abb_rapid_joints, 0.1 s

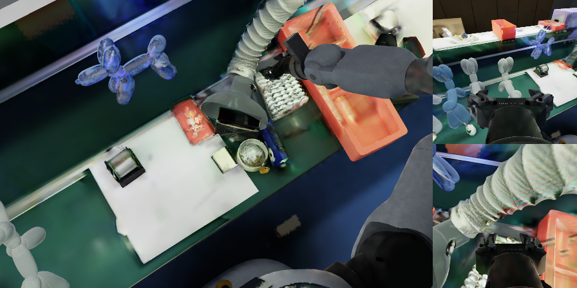R joints -144 -30 64 84 104 -11 5, 584 -452 48, 58 4 -81, 17 -98 7, 59. L joints 143 -52 -113 -121 -53 35 51, 303 463 297, 75 -30 -59, -38 -93 0, 102. Camera 108 46 1233, 28 -18 -94, -55 -84 0
T_ROB_R: MoveAbsJ [-144.0,-29.8,63.9,83.8,104.3,-11.4,5.1], vmax, fine, tool0;
T_ROB_R: g_MoveTo 59.4;
T_ROB_L: MoveAbsJ [142.8,-52.2,-113.2,-121.4,-52.8,34.6,50.9], vmax, fine, tool0;
T_ROB_L: g_MoveTo 101.8;

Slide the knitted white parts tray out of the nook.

T_ROB_R: MoveAbsJ [-147.4,-31.7,67.6,81.4,112.5,-12.3,8.6], vmax, fine, tool0;
T_ROB_R: g_MoveTo 46.7;
